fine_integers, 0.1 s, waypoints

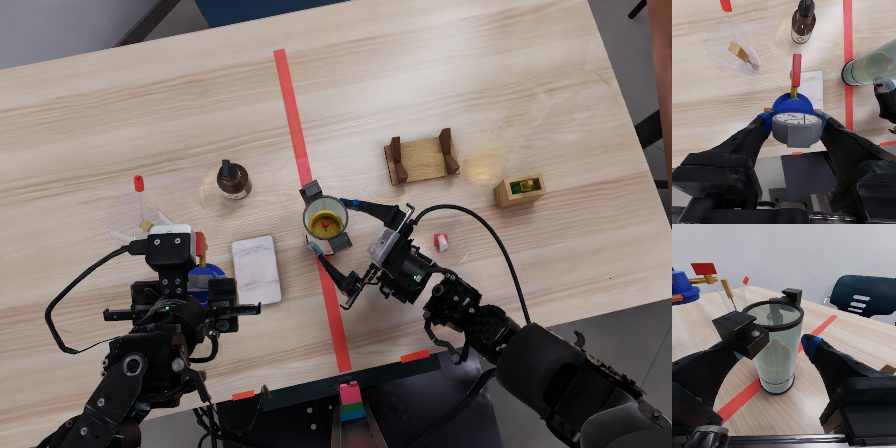R 295 -9 93, 72 69 -7, 70 -72 1, 64. L 241 162 146, 45 -6 -89, -16 -99 -1, 44. Camera 148 15 779, 21 -5 -98, -21 -98 1
29513,-923,9278,-18376,-7576,-17270,6418,24135,16200,14592,30209,-2547,7276,4395

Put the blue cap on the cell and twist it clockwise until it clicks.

29538,-916,9276,-18406,-7567,-17310,3683,25082,14098,16194,30087,-2296,7534,0
